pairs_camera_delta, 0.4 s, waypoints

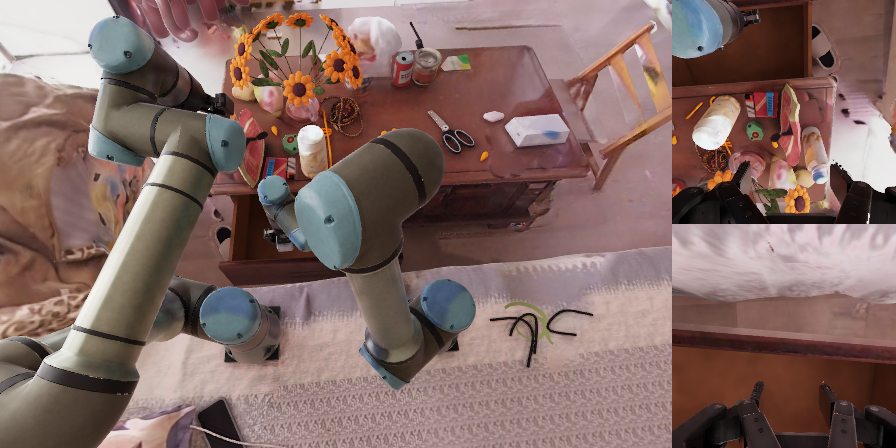R -140 62 1127, 2 46 89, -99 11 -3, 55. L -280 -243 797, 5 0 100, -100 -2 5, 74. Camera 1409, -2 -46 -89

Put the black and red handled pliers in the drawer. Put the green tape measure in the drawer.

R: position x=+108 y=-110 z=-45 rotation rx=+0.0 ry=-0.5 rz=-1.0 grip=+9 | L: position x=+51 y=-34 z=+147 rotation rx=-2.7 ry=+8.1 rz=+9.3 grip=+1
